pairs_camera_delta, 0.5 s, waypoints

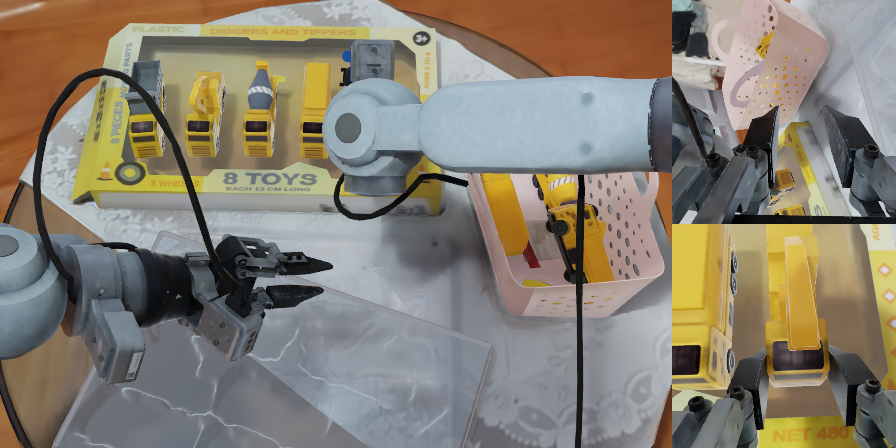R 39 -113 1043, 1 -9 100, 100 2 -1, 35. L -18 54 806, 82 -1 57, -33 81 49, 29. Camera 931, 0 -50 -86

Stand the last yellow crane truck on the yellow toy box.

R: position x=+0 y=+4 z=+1 rotation rx=+0.1 ry=-0.1 rz=+0.1 grip=+21 | L: rotation rx=-0.1 ry=-0.1 rz=+0.0 grip=+1
